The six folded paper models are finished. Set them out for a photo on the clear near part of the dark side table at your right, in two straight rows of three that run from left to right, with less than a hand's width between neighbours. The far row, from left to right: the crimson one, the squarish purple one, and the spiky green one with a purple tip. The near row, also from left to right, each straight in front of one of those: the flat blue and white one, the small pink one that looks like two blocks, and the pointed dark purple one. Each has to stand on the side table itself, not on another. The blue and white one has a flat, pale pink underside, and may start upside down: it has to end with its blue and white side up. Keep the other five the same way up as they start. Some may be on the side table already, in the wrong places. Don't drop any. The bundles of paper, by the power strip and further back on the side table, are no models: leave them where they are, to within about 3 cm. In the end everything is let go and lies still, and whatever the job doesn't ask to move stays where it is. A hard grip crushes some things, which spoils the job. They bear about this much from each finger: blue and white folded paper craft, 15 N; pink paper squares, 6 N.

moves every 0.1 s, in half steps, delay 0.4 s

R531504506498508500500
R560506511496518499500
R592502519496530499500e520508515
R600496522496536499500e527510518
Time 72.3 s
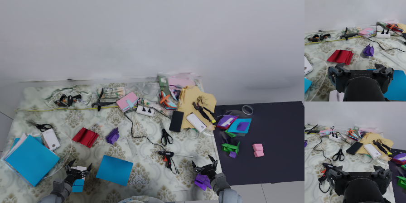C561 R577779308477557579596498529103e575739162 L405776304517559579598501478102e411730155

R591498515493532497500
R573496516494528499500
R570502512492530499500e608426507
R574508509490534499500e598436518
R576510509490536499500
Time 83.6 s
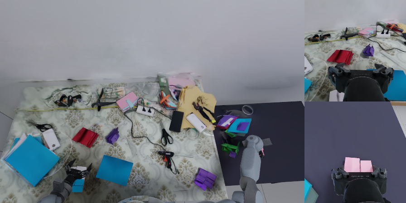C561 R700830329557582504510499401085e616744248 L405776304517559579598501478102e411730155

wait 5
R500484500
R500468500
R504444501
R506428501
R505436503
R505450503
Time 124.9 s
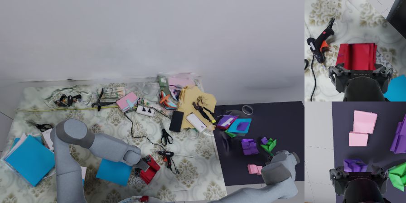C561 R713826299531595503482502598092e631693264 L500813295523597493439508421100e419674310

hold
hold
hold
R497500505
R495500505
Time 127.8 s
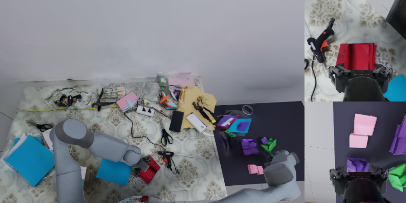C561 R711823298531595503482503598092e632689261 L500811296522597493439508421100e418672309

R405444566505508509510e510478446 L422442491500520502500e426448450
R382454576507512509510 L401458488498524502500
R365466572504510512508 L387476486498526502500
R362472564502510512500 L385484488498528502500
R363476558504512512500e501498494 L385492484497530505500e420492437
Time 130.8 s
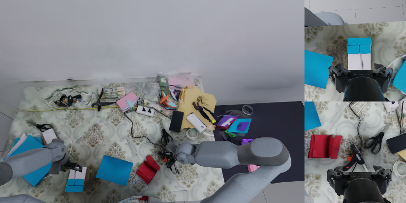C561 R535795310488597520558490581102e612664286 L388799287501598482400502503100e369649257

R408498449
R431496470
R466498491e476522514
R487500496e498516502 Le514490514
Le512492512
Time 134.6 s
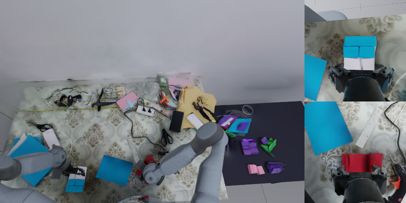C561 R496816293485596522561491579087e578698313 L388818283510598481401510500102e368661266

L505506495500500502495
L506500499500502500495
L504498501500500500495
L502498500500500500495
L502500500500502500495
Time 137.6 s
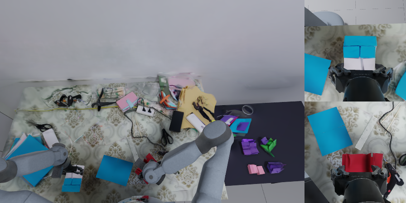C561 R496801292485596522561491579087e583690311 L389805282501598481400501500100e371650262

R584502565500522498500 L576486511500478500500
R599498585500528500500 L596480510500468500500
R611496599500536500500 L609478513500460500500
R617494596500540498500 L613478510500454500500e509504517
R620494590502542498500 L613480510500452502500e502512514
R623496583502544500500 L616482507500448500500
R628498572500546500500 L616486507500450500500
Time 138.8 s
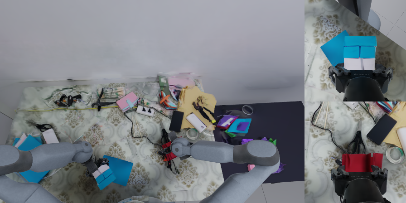C561 R543800327498596527592491537087e618681284 L435797290513598487425501434100e378650274

R648508529500522498500 L619500511502484498500
R647508525500512498500 L617504511502496500500
R649512513500508500500e528520425 L617508513
R650514506e518494443 L615512516
R649524495 L613522516
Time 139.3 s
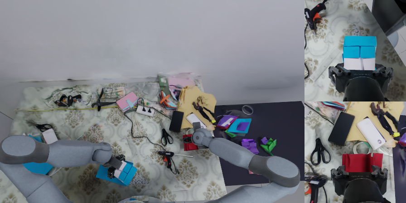C561 R577800339506596526599492508087e629681266 L464795293517598492453501412100e386659287

R652524490 L614530518e616528558
R648538477 L595550515e612532548
R643548467 L579564517
R610570466 L544572510
R582588466 L521570507
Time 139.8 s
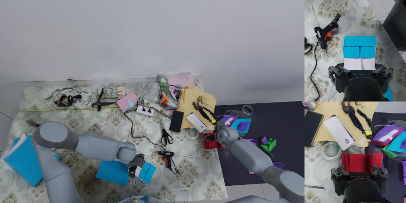C561 R612803341506596526600492505087e635682252 L493799295517598492454501411100e407668304

R543582474 L505556505
R520566483e484502557 L502542502e523520507
R501542494e485498547 L503526504e519508503
R501528494 L500518502
R501516496498500498515 L500514500498500500514
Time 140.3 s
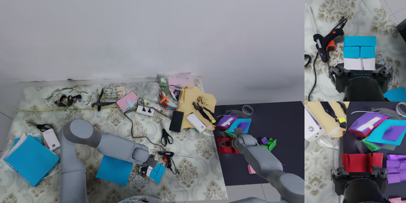C561 R639818336507596527600492503087e635683251 L506814297517598493454501411100e425679311

R499510496498498498515 L500512500
R500504498500498500512 L500508500
R500504498
R499504496
R501504494
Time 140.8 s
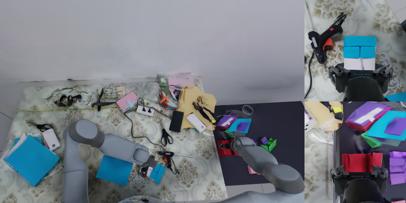C561 R640826335508596526600491504094e633683259 L507819297517598492454501411100e428682312

R499502496
hold
hold
hold
hold
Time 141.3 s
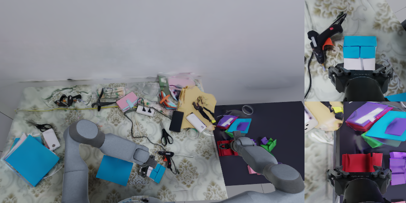C561 R640826335507596526600491504102e633683259 L507820298517598492454501411101e428682312

hold
L500504500
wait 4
L500498500
L500494500
L500486500
L500476500
L500466502
L500462502
L500476502
L500490500
hold
hold
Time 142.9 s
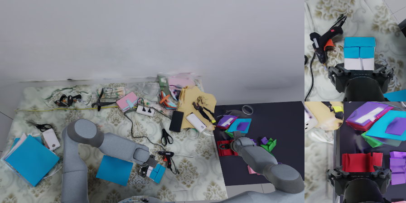C561 R640826335507596526600491504102e633684259 L507816297517598492453501412102e427680312

L498496502
L498496502
hold
hold
hold
R500478500 L500478502
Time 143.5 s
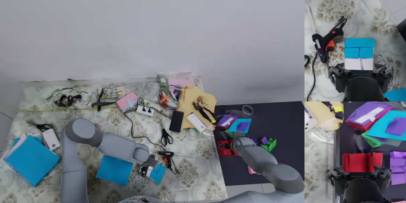C561 R640826335507596526600491504102e633684259 L507814297517598492453501412102e427678312

R500454500 L498456500500502500500
R490420501 L478424503500508500500
R478398501 L458404502500514500500
R456412500 L427408511502518500500
R441436500 L398424507500522500500
R413454482 L374446508498522500500
R398454476 L372458508500524500500
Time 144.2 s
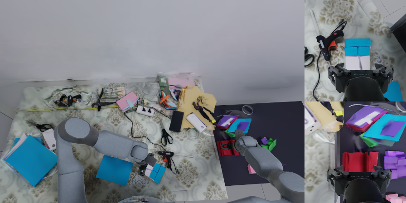C561 R640816332509597524599490505102e635681250 L503802298516598491451500413102e422668308

R370462468e497468492 L366472509500524502500
R359468464e492460511 L366478509500524502500e398490424
R357476458500492502500 L364488510498522500500e394510422
R357482458498488502500 L368494509498522498500
R354490456496474503500e477448566 L365500516500520500500
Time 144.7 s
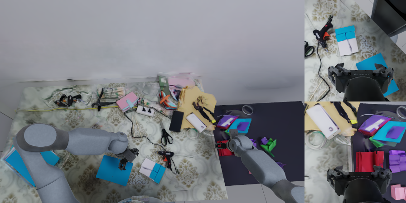C561 R622802329508596526600491503102e636677240 L476786301515598488433501425102e401650293

R352492457498458502500e466436584 L363504518500518502500
R358498452496448503500 L369508515500514502500e424542424
R357502450495444505500 L377508516500508500500e426552424
R360504454494442503500e444464605 L411504513
R358506452494440503500e430466619 L435496513
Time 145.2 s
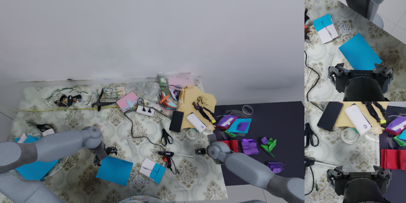C561 R591797320505596526599492511102e634669246 L446784302512598485420501440102e380649275

R360508452494438501500 L467496507
R360508452494440501500 L486500502
R358510454494446503500
R358512454494450503500
R366514457496462501500
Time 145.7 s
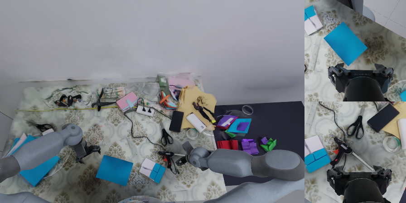C561 R553798308489597522580495560102e620659273 L419784305511598484416501446102e366657260

R373512460498474500500
R403506470500488500500
R428502478
R464500489
R485500496
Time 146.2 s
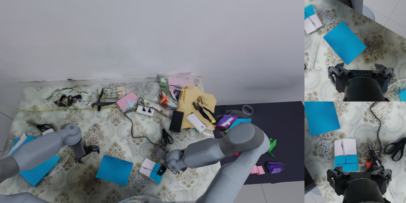C561 R522800299482598512551498586102e598661298 L419784305511598485416501446102e366657259

hold
hold
R491518493508498497500
R482538484515498492500
R476562475513498492500
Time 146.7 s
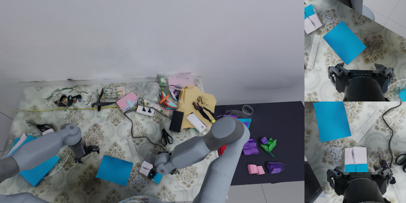C561 R508801294482598512547498588102e583667307 L418785305511598484416501446102e366657259

R475574483511496492500e448608532
R486570498507498495500e484602516
R488560500
R493540507
R497526507e516540496
R498514502e525532492
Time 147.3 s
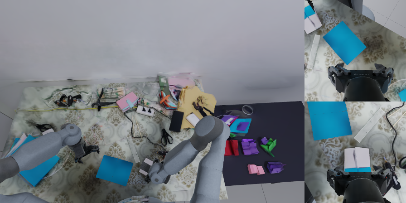C561 R504813293487596523545485588102e573680314 L418785305511598484416501446102e366657259

R500508500
R500502500496500501500
R500496502494500501500
R503496506e520498495
R504496514e518498495
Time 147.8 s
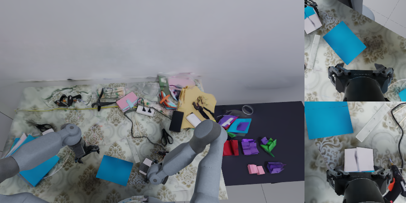C561 R503820294487596524545484588103e575692314 L418785305511598484416501446102e366657259

R504498512
R503500510
R503504510496500503500
R501508506491500505500
R503508508489502506500
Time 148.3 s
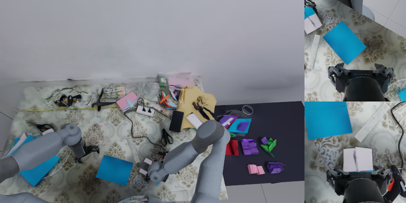C561 R503820295487597521545487588103e577691313 L418785305511598484416501446102e366657259

R503506508489502506500
R505506507493502505500e502480500
R505508507494502503500e492480503
R503502504498498500495
R501500504500500500495
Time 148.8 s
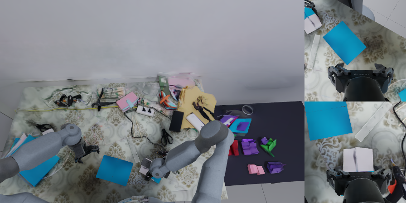C561 R503821295483597514545495589103e581690312 L418785305511598484416501446102e366657259

R500500502500500500494
R500500502500500500495
R500500502500500500495
R500500500500500500495
R500486500500500500507
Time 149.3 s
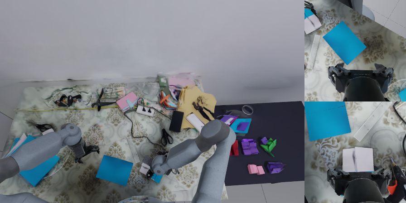C561 R504822295481598511546499589101e581687312 L418785305511598484416501446102e366657259

R500470500
R500446500
R498432502
R496438503
R496452503e497448494
R498474502e492464497
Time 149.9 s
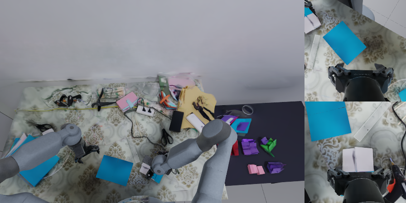C561 R504818295481598510546500589101e582684311 L418785305511598484416501446102e366657259

R500490502
hold
hold
hold
hold
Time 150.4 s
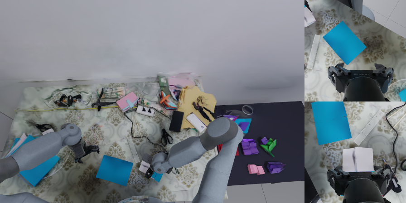C561 R504807296481597511546499589101e584674309 L418785305511598484416501446102e366657259

R529502506500492500500
R560504511500484500500
R599502530500476498500
R615498542500466498500e561430447
R631494552502460498500e550422442
R635494551504456497500
R642494546502452498500
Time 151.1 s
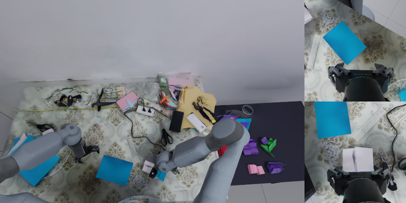C561 R511808297479597508537500593101e589671306 L418785305511598484416501446102e366657259

R645494540502446498500
R651496535503442495500e536472454
R649498527501440496500e538486458
R644498520502440500500
R648500515502438500500
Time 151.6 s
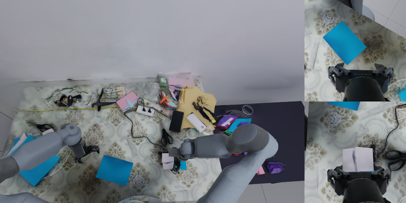C561 R538807304476597499498500600100e600656294 L418785305511598484416501446102e366657259

R648502503502438498500
R647504499502440498500e557524449
R642506490502440498500e573536435
R636508488502444500500
R625510482502448502500
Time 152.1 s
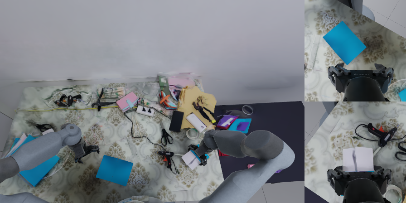C561 R577806309481597486437499578100e608652284 L418785305511598484416501446102e366657259

R628514475502450500500e555538433
R624520464500454500500e549540436
R620526460500458502500
R614540451500464502500
R611554442500470500500e510526497
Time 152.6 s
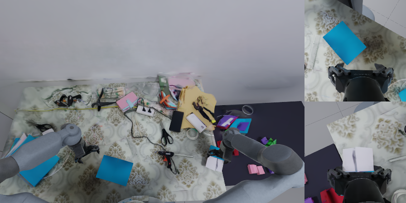C561 R612808304493598479405500531100e621658271 L418785305511598484416501446102e366657259

R578574450500486500500e501538522
R556584455
R525572480
R510556488
R500534500
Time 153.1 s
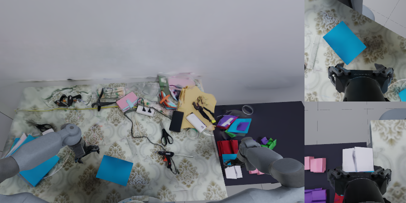C561 R640818294499598479400499497100e628667262 L418785305511598484416501446102e366657259

R500522500
R500514502500498500514
R500512502e492506517
R500506502
R500504502
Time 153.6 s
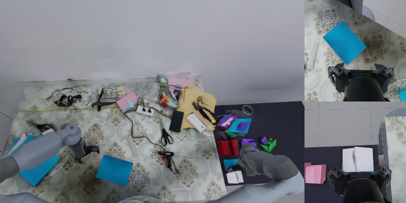C561 R645831290500598478400499496100e628676268 L418785305511598484416501446102e366657259

R498504502
R498504502
R498504502
R498504502
R498504502
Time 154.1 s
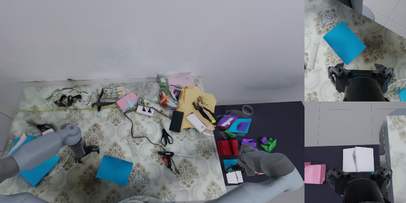C561 R645833290500597477400499496104e627677270 L418785305511598484416501446102e366657259

R498504502
R498504502
R498504502
R498504502
R498504502
R498504502
R498500502
R498496502
R498486502
R500478500
R500472498
R500468500
R500480500
R498494500
R497500496
hold
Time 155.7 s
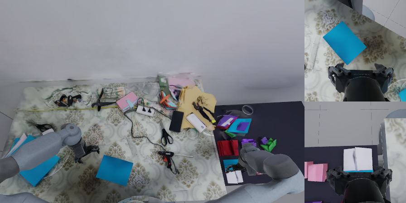C561 R645828290500598478400499495103e627674268 L418785305511598484416501446102e366657259

hold
hold
hold
hold
hold
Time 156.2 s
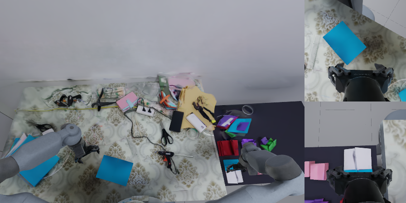C561 R645826290500598478400499496103e628671267 L418785305511598484416501446102e366657259

R500484500
R500466502498500502500
R499450504494500513500
R501442504489500520500
R509440509487500520500
R511442508485500522500
R513444504485500520500
R514448502484500518500
R510456503490498512500
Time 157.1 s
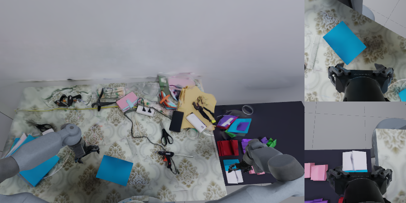C561 R643816289489595472401487496103e626668267 L418785305511598484416501446102e366657259

R513462504495498505500
R504478501e503492492
R505492505e506498489
R497500507
R499500504
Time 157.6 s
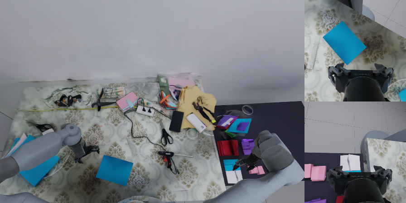C561 R644803289473588461405470498103e622667274 L418785305511598484416501446102e366657259

R499500504
hold
hold
hold
hold
hold
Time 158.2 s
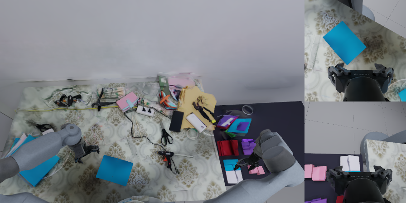C561 R644801289473588460405470498103e623667273 L418785305511598484416501446102e366657259

hold
hold
hold
hold
hold
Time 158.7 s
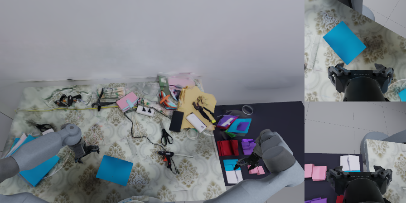C561 R644801290473588460405470498103e623667273 L418785305511598484416501446102e366657259

hold
hold
hold
hold
hold
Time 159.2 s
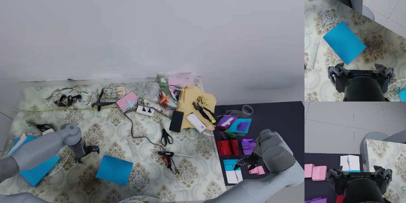C561 R644801290473588460405470498103e623667273 L418785305511598484416501446102e366657259

done
